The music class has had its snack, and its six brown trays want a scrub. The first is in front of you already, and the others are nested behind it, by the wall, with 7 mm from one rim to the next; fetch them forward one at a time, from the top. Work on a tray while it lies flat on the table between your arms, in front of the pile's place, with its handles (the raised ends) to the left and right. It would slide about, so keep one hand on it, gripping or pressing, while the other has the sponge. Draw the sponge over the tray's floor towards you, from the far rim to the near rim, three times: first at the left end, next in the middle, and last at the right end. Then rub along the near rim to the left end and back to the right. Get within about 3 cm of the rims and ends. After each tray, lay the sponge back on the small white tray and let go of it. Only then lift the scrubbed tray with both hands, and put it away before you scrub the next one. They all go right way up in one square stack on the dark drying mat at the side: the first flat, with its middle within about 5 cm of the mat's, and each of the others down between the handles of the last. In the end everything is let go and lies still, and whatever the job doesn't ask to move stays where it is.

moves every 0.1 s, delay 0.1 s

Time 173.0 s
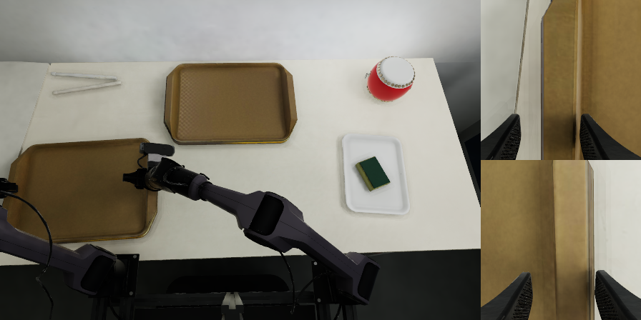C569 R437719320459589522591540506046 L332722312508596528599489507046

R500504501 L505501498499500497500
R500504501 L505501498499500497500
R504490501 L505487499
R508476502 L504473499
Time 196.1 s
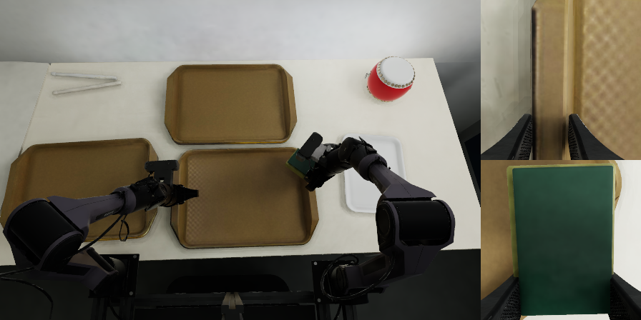C569 R553717327479597513560502580056 L454727309509596526599490503027

R459499505501488499490 L499502499
R458499505500488499490 L500502499
R458499505500489499490 L500502499
R458499505500489500490 L500502499
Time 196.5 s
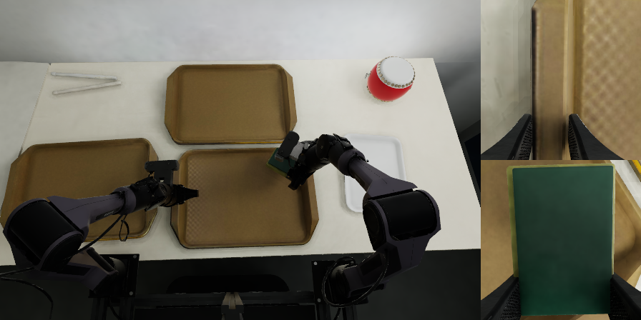C569 R539717329478597511549501587056 L454727309509596526599490503027

R458500504500489500490 L500502499
R458501504500488499490 L500502499
R458501503500488499490 L500502499
R458500503500489499490 L500502499
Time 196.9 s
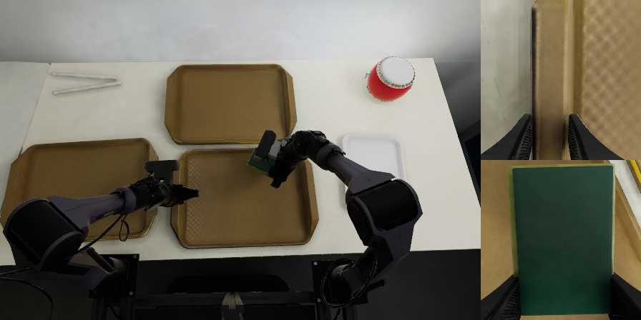C569 R524718330477597508537501593056 L454727309509596526599490503027

R459500503500489500490 L500502499
R458500503500489500490 L500502499
R458500503500488499490 L500502499
R458500503500488499490 L499502499
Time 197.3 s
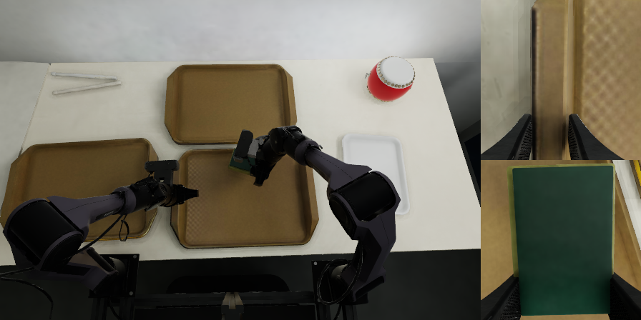C569 R510719332475597505525501597056 L454727309509596526599490503027

R458500503500488499490 L499502499
R459500503500488499490 L500502499
R459500503500488499490 L500502499
R459499503500489499490 L500502499
